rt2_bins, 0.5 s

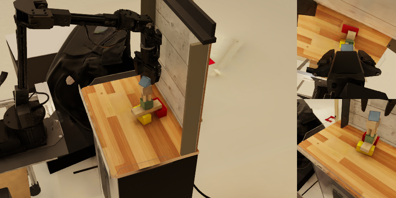R 343 -13 153, 1 1 -100, 35 -94 -1, 52. Camera 40 -763 758, 29 70 -65, 93 -38 0

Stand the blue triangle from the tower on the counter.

0 128 128 124 127 126 128 255
